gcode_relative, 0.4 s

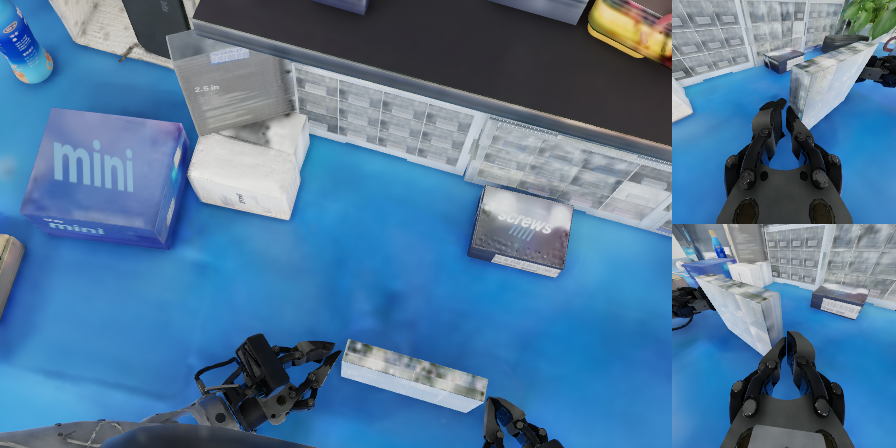R 333 -189 70, 81 58 -7, 58 -81 -3, 0. L 344 24 70, 74 -67 -7, -67 -74 2, 0. Camera 183 -21 1004, 34 8 -94, 24 -97 0

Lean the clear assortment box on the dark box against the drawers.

T1 G91 G1 X-1.8 Y8.1 Z-3.7
T2 G91 G1 X-3.4 Y-9.8 Z-3.2
